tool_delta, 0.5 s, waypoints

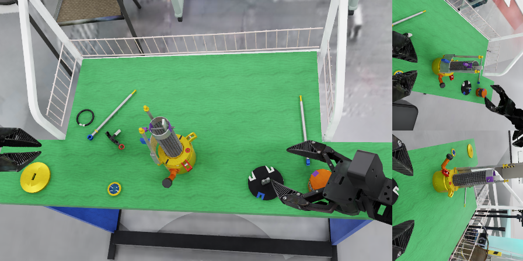R 43 743 235, -79 39 47, 52 1 86, 70. L -408 612 248, 75 64 18, 24 0 -97, 15. Camera 874, -15 91 39, 99 16 0

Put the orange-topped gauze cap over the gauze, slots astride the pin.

R449513453483492508501 L501501501500500500501
